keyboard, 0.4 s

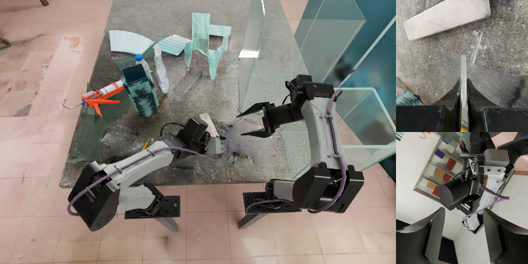R 132 579 361, -80 58 12, 24 49 -84, 53. L -22 773 393, 39 80 46, 6 47 -88, 5. Camera 868, -2 87 50, 100 2 0

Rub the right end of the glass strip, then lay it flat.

L> a25 f15 s6 i6 j16 x5
